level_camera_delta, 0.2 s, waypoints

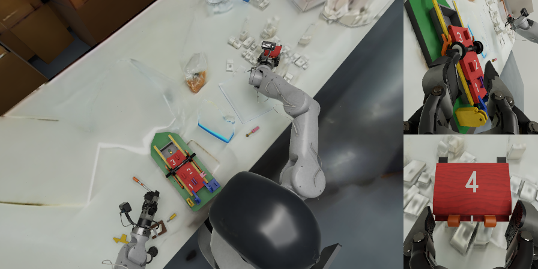R 395 1044 799, 40 34 85, 92 -17 -36, 93. L -211 1010 34, 24 20 95, 56 -83 4, 27. Camera 1186, 0 95 30, 100 0 0

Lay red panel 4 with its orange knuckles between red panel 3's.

R432478507508481491460 L490472485512500529501
